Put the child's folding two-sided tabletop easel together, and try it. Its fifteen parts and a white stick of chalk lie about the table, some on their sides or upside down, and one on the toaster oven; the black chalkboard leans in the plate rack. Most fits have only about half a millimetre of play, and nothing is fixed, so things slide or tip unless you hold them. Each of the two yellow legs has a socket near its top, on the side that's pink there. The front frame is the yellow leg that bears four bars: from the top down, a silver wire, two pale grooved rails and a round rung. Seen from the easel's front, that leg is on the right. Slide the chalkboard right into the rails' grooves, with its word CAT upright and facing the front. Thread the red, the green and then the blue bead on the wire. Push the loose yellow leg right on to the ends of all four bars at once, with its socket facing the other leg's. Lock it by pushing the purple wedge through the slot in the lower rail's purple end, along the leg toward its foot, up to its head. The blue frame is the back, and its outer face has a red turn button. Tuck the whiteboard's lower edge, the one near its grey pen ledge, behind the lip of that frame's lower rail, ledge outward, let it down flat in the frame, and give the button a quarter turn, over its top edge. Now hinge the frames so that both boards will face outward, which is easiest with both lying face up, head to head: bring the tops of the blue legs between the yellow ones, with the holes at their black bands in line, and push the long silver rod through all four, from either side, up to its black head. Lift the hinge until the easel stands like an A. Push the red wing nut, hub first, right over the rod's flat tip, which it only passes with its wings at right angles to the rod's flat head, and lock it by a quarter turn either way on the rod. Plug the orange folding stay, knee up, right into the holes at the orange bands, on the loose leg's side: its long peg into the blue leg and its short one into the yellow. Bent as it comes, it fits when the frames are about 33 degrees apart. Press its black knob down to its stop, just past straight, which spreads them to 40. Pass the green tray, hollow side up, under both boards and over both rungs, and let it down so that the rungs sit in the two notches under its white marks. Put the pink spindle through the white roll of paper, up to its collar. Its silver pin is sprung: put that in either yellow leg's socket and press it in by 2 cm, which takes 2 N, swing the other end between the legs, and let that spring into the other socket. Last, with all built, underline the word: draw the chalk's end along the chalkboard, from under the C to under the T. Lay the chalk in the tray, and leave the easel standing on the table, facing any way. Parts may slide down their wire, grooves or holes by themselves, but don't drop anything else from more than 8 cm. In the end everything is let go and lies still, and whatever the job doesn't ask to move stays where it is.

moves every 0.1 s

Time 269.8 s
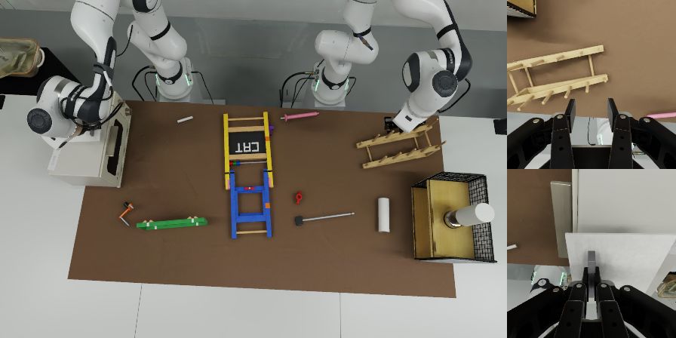C575 R348798372496594533400497496008e395722460 L627792368500600500400500497042e607726485

R536492477502513499492
R537494477502514499492
R538494476503515499492
R544493475503516499492
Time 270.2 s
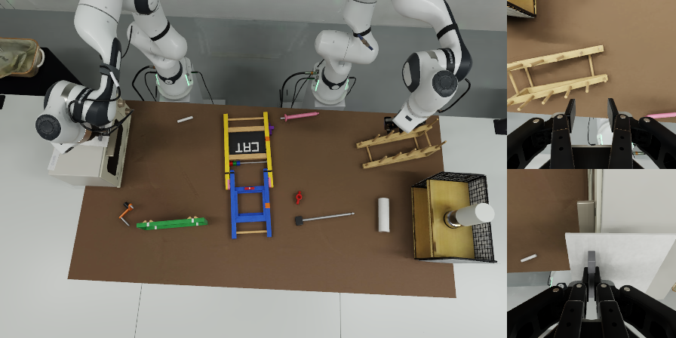C575 R359796366498595533400495508008e395722457 L627792368500600500400500497042e607726485

R537494478503513498492
R539494479502513498492
R541494480502514498492
R546493479503515499492
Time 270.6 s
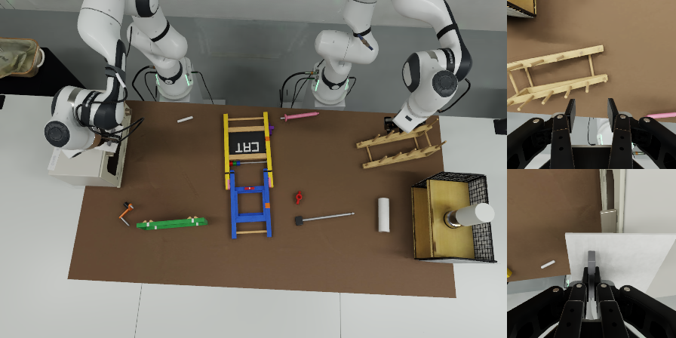C575 R369794361501595532402494518008e395723454 L627792368500600500400500497042e607726485

R539494483503512499492
R541495483503512499492
R544496484503513498492
R549495484503514498492
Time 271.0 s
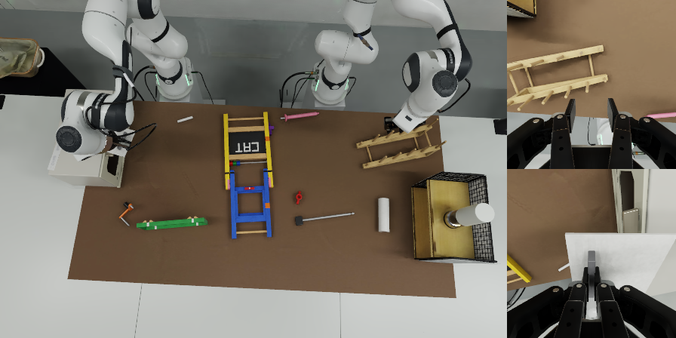C575 R381792357503595532404493528008e396723451 L627792368500600500400500497042e607726485

R540496487503511498492
R542497487503511498492
R544497488503511498492
R550497487504512498492
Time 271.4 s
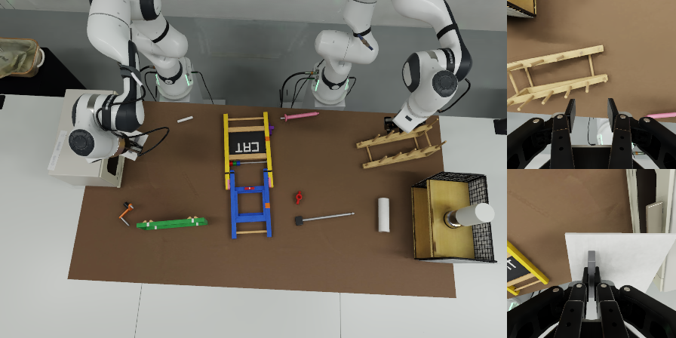C575 R392791353505595531407493536008e397724449 L627792368500600500400500497042e607726485

R542498490504510499492
R543499488504511499492
R544500487504513499492
R549500485503514498492
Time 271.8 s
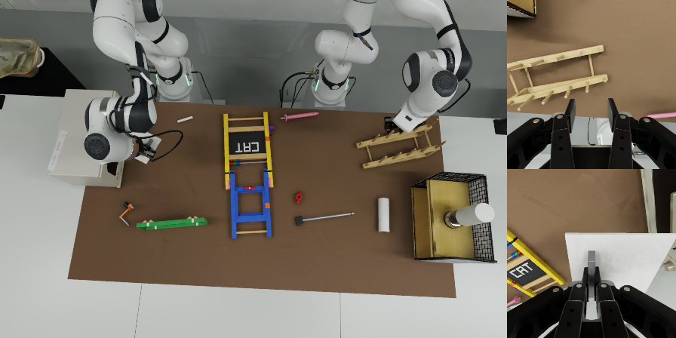C575 R404791350506595531411492544008e398725446 L627792368500600500400500497042e607726485

R540501487503512498492
R541502485503512498492
R542504481503514499492
R547505477503516499492
